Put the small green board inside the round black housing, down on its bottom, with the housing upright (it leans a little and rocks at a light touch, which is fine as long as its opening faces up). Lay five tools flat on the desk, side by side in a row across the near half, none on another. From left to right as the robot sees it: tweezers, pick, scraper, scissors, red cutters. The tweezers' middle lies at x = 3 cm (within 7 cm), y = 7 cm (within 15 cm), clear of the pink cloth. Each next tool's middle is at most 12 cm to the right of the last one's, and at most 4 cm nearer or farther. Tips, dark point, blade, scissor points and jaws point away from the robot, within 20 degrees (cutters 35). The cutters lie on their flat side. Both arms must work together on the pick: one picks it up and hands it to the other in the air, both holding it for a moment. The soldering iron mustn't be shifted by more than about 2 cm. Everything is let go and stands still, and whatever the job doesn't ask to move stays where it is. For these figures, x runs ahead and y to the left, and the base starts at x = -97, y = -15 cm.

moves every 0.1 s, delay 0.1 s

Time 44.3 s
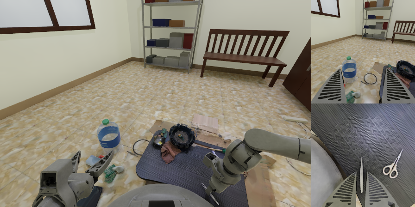C533 R568679320496600509587499549026e625567266 L444610329500532595600497500119e441561164 E500533

R500504500
R500504500
R500503500
R500502500
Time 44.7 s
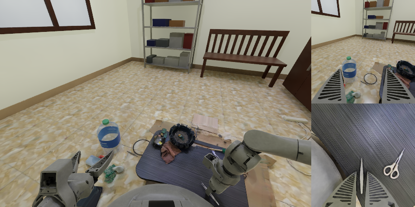C533 R568681320496600509587499550026e625568266 L444610329500532595600497500119e441561164 E500533

hold
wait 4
R500501500500500500495
R500501500500500500495
R500500500500500500492
